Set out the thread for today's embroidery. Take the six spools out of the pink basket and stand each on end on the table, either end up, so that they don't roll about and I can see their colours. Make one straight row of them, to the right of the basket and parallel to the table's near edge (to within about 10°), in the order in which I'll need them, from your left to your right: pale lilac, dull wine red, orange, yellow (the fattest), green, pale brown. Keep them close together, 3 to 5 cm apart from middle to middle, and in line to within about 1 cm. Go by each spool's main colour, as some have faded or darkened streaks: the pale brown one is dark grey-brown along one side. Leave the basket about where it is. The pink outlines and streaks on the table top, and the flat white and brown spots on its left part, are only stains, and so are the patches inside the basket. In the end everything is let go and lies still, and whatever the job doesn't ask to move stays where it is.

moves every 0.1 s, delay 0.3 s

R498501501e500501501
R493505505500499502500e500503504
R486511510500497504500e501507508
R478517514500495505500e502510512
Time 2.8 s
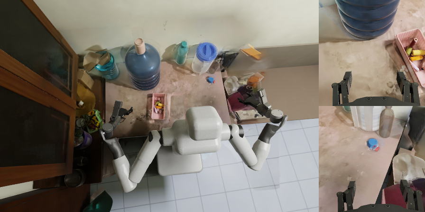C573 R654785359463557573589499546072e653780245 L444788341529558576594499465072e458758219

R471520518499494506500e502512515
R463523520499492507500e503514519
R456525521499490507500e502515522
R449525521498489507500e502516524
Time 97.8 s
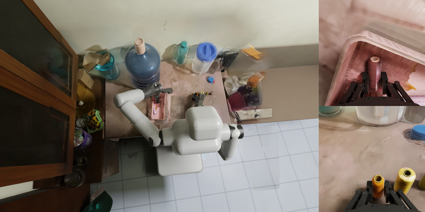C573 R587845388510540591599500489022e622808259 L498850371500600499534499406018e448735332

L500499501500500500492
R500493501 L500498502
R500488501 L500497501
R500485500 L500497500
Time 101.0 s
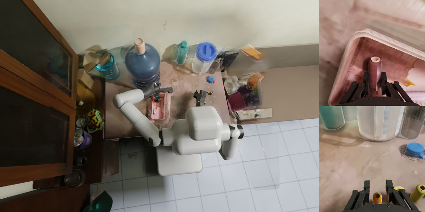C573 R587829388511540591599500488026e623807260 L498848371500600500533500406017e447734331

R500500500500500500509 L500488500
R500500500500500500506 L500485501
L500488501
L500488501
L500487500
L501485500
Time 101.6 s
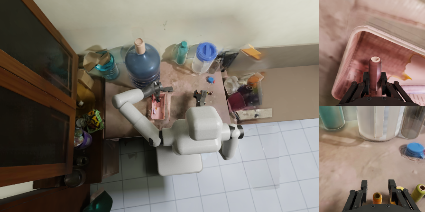C573 R587829388511540591599500488035e623807260 L497843371500600500533500406017e446732329

L501489500
L500489501
L500487500
L500485501
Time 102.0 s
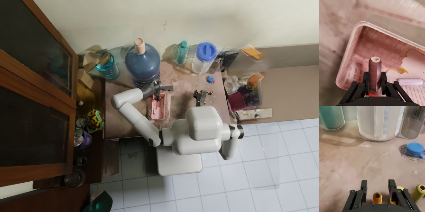C573 R587829388511540591599500488035e623807260 L497838371500600500533500406017e446729328

L500488501
R495500499501498507500 L505494504502502498490
R489499498502497514500 L511499505503504497490
R494501497501498510500 L510500503502503497490e503497502
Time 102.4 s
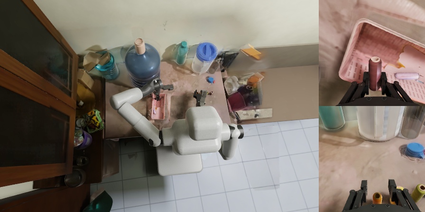C573 R587829388511540591599500488035e623807259 L498833371500600500534500406017e445727327

R494501497500498510500 L510501503502503497490
R491500497501497514500 L511501505503504497490
R494501498501498510500 L509501504502503498490
R494502497501498510500 L510502503502503497490
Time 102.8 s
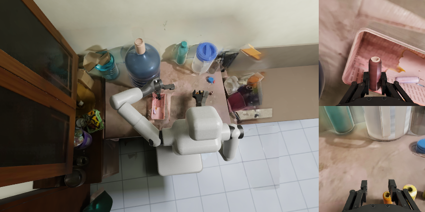C573 R583829388501539592598516492035e624806257 L501832373504600503530501405017e445726327

R490501497502497514500 L513502505503504496490
R494503497500498509500 L509502503502503497490
R494503497500498510500 L509501503502503497490
R490501497502496514500 L513501504502504496490
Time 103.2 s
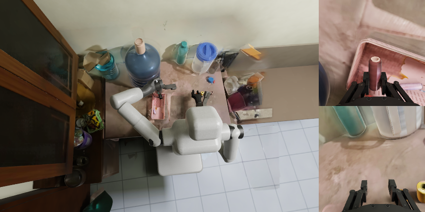C573 R579828387490535593594534497035e625805255 L505832375509599506526504403017e446726327

R495503497501498509500 L510502503501502497490
R495503497500498510500 L509502503502502497490
R489501497501497515500 L513501505503504496490
R494503497501498510500 L510501503502503497490
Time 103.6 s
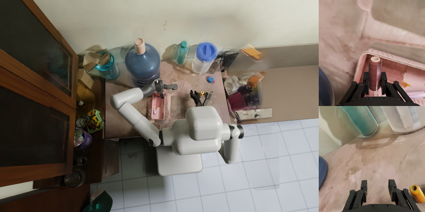C573 R575828387480531593587550502035e625804253 L509832376514599509522506403017e446726327

R494503497501498510500 L510502503502503497490e499508501
R491501497501497514500 L513502504503504497490e499509502
R494503498500498509500 L510502502501502497490
R484487496501498510500 L518485507501503497490
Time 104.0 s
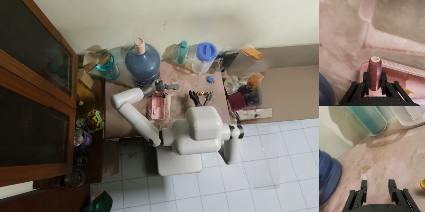C573 R571827386472525593577564506035e625803252 L513831378519598512518508402017e446727328

R470468494502497516500 L529469512503504496490
R464459492502496518500 L536459517505505495490
R464460492502496518500e493503502 L534459516504505495490
R464460492502496518500e494504505 L534459517504505495490
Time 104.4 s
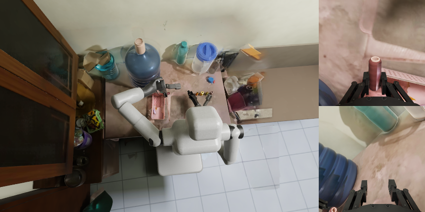C573 R565823385465517592564576510035e623804252 L520828380524596513514510402017e447728329

R463459492503495518500 L535459517504505495490
R478475496502497511500 L521476510503503497490
R494493499 L507492504
hold
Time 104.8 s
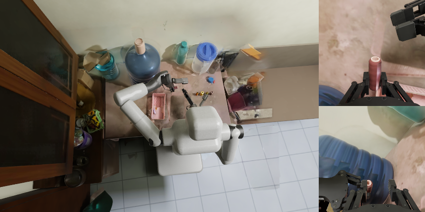C573 R550807382456504590541590516035e619805252 L534811386531594516508514401017e451723331

hold
R497502510e495505509
R490503529499499501500e485515527
R488501535e483516532
R495498521e490508519
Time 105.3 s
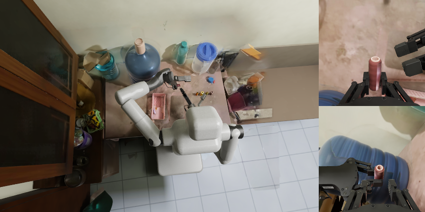C573 R546803382455500589535592517035e617806254 L537807388533593517507516402017e453721332

R499500505
hold
hold
hold
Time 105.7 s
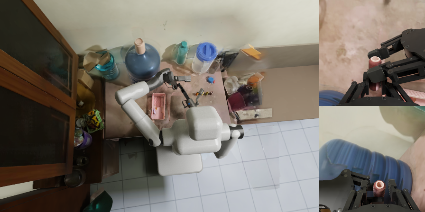C573 R543803391454500589534593517035e612810262 L537807388533593517507516402017e453721332

R500501500500500500474
R500501500500500500474
R500500500500500500484
R500499500500500500492
R500499500500500500492
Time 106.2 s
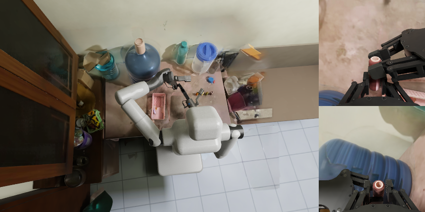C573 R543803391454500589534593517022e612810262 L537807388534593517507516402017e453721332

R500499500500500500492
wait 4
L500500500500500500520
L500500500500500500520
L500500500500500500515
hold
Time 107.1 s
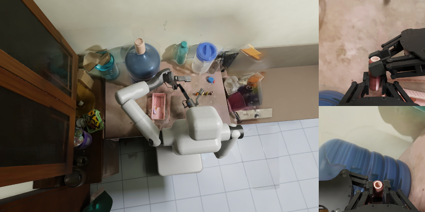C573 R543803391454501589534593517017e612810262 L537807388534593517507516402019e453721332

hold
hold
hold
L493479496
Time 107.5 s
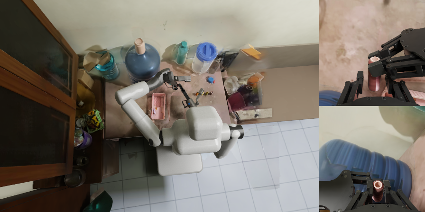C573 R543803391454500589534593517017e612810262 L538807388534593517507516402035e453721332

L485458492
L489466498
L497486502
hold
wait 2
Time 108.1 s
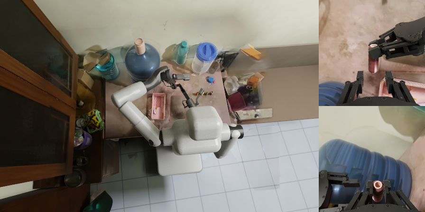C573 R543803391454501589534593517017e612810262 L534797386534593517507516401035e450717327

hold
R499504499500499497490e502500500
R499515496499498490490e507500501
R501530493498498480490e513500502
R506540491497498472490e518499503
R515545491497498466490e522498503
R528545492499500462490e524497504
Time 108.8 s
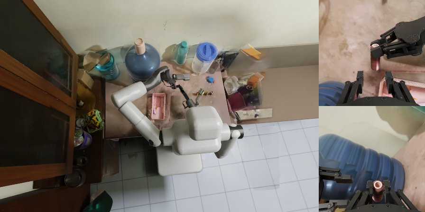C573 R543808390453507588544588516017e615810262 L534797386534593517507516401036e450717327

R541539495501502460490e525496504
R548529498502504461490e524496505
R551517501504505465490e522495505
R546506502505505470490e519495505
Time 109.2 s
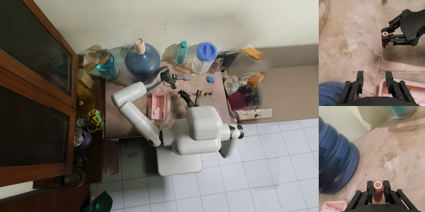C573 R552828387464533587583555514017e623809263 L534797386534593517507516401036e450717327

R537500502505505477490e515496504
R521497501504503487490e509498503
R508497501501501495490e504499501
R501498500
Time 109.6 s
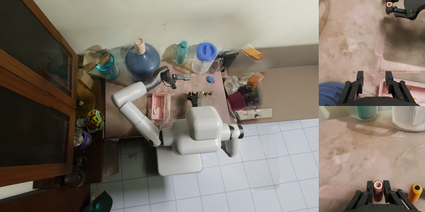C573 R573835387490541591599508508017e632807265 L534797386534593517507516401036e450717327

R500497501
R500498501
R500498501
hold
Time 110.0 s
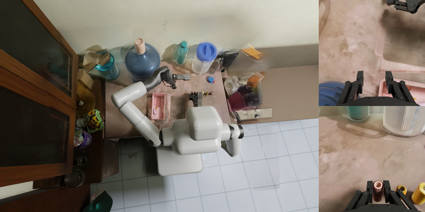C573 R576834386494541591600500506017e634807265 L534797386534593517507516401036e450717327

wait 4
L495507495499501502500e500500500
L481525482495503508500e498502499
L461547464490507514500e495505498
L446561446486510518500e492507496
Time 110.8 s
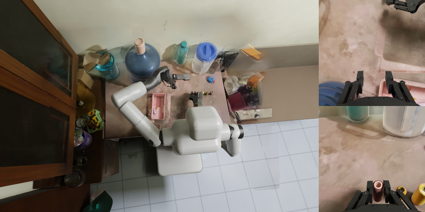C573 R576834387495540591600500506017e633807265 L533797386533593517506516401036e449717327

L437564433483511519500e491508495
L435556426481511519500e491508495
L440544429482510517500e492508495
L453530440485508513500e494506496
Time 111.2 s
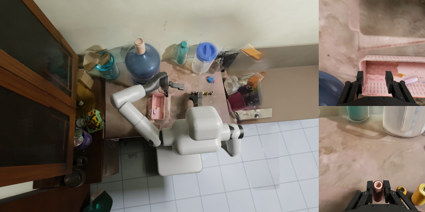C573 R576834387495540591600500506017e633807265 L516815370513599502493503400036e448718326

L471517460490505508500e496504498
L488507483495502503500e499502500
L497503495
L499502498
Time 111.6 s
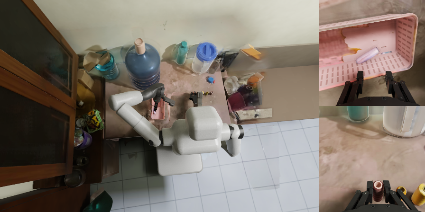C573 R576834387495540591600500506017e633807265 L493831346489597480482479404036e445721324

L500502498
L500502498
L500501498
L499501499
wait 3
L500506500500500500470
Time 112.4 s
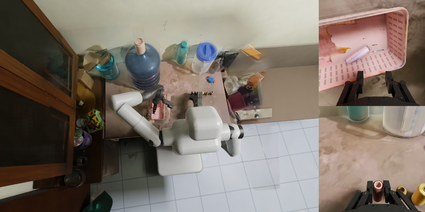C573 R576834387495540591600500506017e633807265 L491832343488597478481476405036e444721324

L500512500500499500470
L500515499500499500481
L500515499e495521502
L500515499e494523501
L502515499
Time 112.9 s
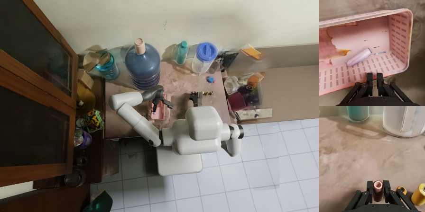C573 R576834387495540591600500506017e633807265 L491835343488597478482476405005e444723325

L501514500500499500500
L501508500
L501508500e497513500
L501511501e497517500
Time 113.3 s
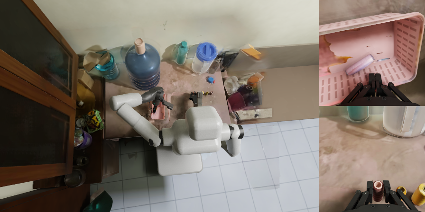C573 R576834387495540591600500506017e633807265 L491841343488597478482476405001e443730326

L501510499
L501506500
L500505501
L502503502
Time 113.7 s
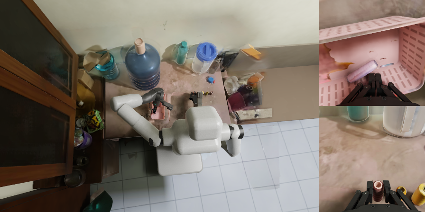C573 R576834387495540591600500506017e633807265 L491845343488597478482476405001e443734326

L505501502
L506500503500500500505
L506500503500500500505e501507502
L505500503500500500505e500507501
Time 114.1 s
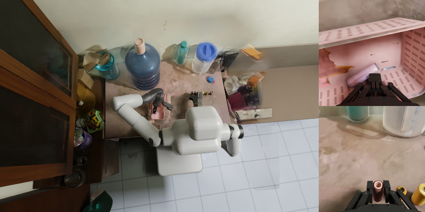C573 R576834387495540591600500506017e633807265 L492847343488597478483476405001e443736327

L506500501
L505499502
L506499502
L505499502
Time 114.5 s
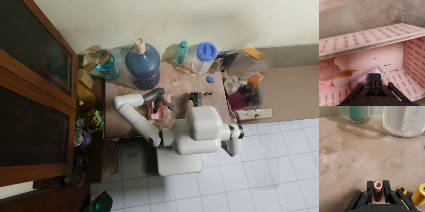C573 R576834387495540591600500506017e633807265 L494847344488597478482476405001e444738328

L505500502
L506500503
L506499503
L504491502
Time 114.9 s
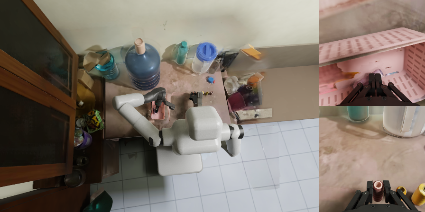C573 R576834387495540591600500506017e633807265 L495847344488597477483476405001e445738329

L502483501
L500484505504494498517
L499488507508489496517
L499490505509487495528
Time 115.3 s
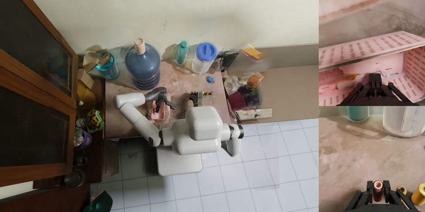C573 R576834387495540591600500506017e633807265 L497845344488596477482475405001e445738329

L500490505509487494520
L499491504509488494528e482500474
L499491503508488495519e484500474
L497490505508488496528
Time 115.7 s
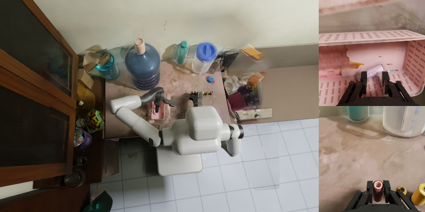C573 R576834387495540591600500506017e633807265 L497841347496599486496486401029e439737321

L499490505509487495520
L500495501505492497511
L500498499
hold
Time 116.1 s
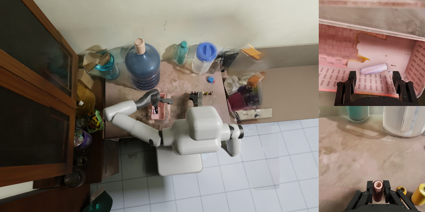C573 R576834387495540591600500506017e633807265 L496837349505600499514498401063e432739312

hold
L500500500499502500460
L499501499498503501460
L498502500498503502460
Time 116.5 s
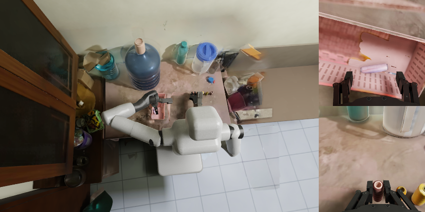C573 R576834387495540591600500506017e633807265 L496837349507600501518500402069e430740308

L498502499498504501468
L499502498498504501480
L498503498497504502493e505491510
L498503498497504502500e506490511
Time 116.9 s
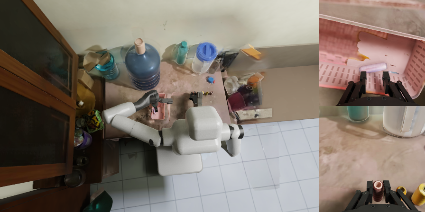C573 R576834387495540591600500506018e633807265 L496837348505600498514498401019e431739310

L498501500499503501500
L499501499499503501500
L498502498498504501500
L498502498497504502500
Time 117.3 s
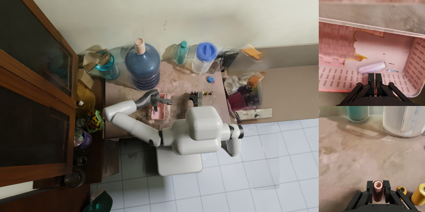C573 R576834387495540591600500506018e633807265 L495839347503600495510495401002e433737313

L498502499497504502500
L498502499498504502500
L497503499498504502500
L498503498497504501500
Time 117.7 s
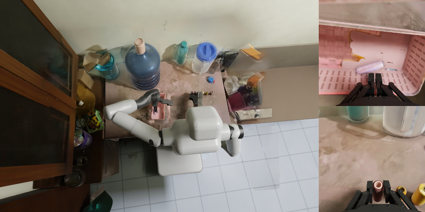C573 R576834387495540591600500506018e633807265 L495839346501600492505492400002e434736314

L498501499498503501500
L498501499498503501500
L498502498498503501500
L498503499498504502500
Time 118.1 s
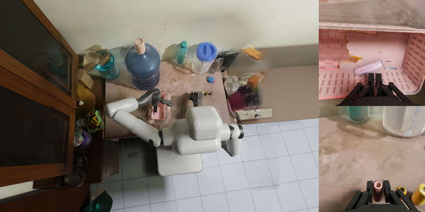C573 R576834387495540591600500506018e633807265 L494840346499599489500489401002e436735317

L498502498497504502500
L498502498497504502500
L497502499498504502500
L497502499498504502500
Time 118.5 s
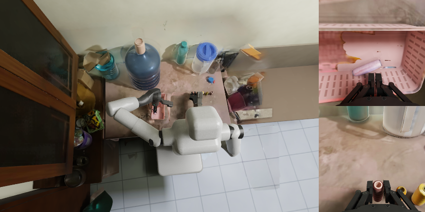C573 R576834387495540591600500506018e633807265 L494841345497599486496486401002e437734319

L498501499498503501500
L498502499498503501500e500505501
L497502499498504501500e501506502
L499503497497503501500
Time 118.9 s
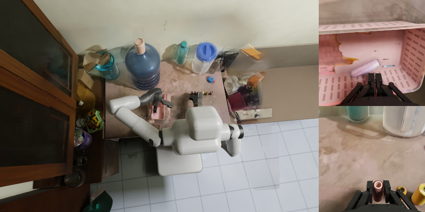C573 R576834387495540591600500506018e633807265 L493842344494598483492482402002e439734322

L499503498497503502500
L498503497497504502500
L497503497497505501500
L497503497497504501500
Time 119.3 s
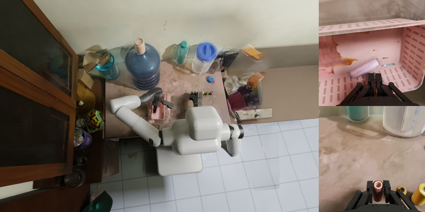C573 R576834387495540591600500506018e633807265 L492843344492598481488480403002e440735323

L498502498498503502500
L499502499
L499503499e499505499
L498504499e498507498
